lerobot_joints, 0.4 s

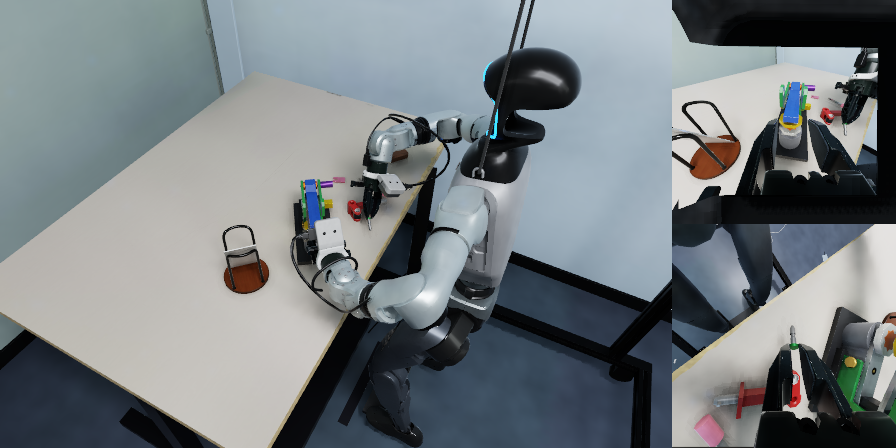R joints -61 -47 59 -3 -2 -10 69, 233 -2 57, -16 50 -85, 53 77 35, 10. L joints 5 91 -30 -15 -69 -35 -21, 262 176 145, 72 -67 -17, -69 -73 0, 35. Camera -94 711 843, 35 -59 -73, -86 -52 1
{"right_j1.pos": -60.7, "right_j2.pos": -46.7, "right_j3.pos": 59.1, "right_j4.pos": -2.7, "right_j5.pos": -1.9, "right_j6.pos": -10.0, "right_j7.pos": 68.6, "right_grip.pos": 12, "left_j1.pos": 5.5, "left_j2.pos": 90.9, "left_j3.pos": -30.2, "left_j4.pos": -14.9, "left_j5.pos": -69.5, "left_j6.pos": -35.3, "left_j7.pos": -21.1, "left_grip.pos": 43}

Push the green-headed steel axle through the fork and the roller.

{"right_j1.pos": -67.3, "right_j2.pos": -47.0, "right_j3.pos": 61.3, "right_j4.pos": -4.8, "right_j5.pos": -11.4, "right_j6.pos": -19.7, "right_j7.pos": 70.2, "right_grip.pos": 0, "left_j1.pos": 5.5, "left_j2.pos": 90.9, "left_j3.pos": -30.2, "left_j4.pos": -14.9, "left_j5.pos": -69.5, "left_j6.pos": -35.3, "left_j7.pos": -21.1, "left_grip.pos": 45}
